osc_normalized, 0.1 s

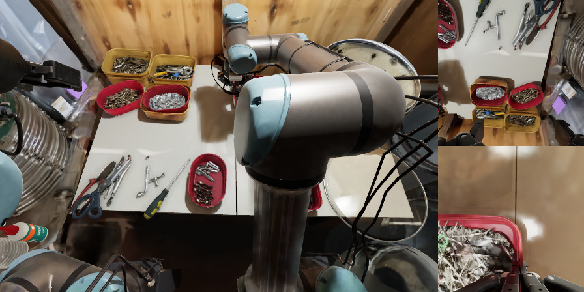R 689 -79 54, 0 -6 -100, 4 100 -6, 3. L 380 307 422, 48 -1 -88, 1 100 0, 87. Camera 74 10 762, 45 -3 -89, -2 -100 2

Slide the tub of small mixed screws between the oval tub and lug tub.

[-0.002, 0.003, 0.000, 0.000, 0.001, -0.073, 1.00, 0.000, 0.000, 0.000, 0.000, 0.000, 0.000, -0.99]
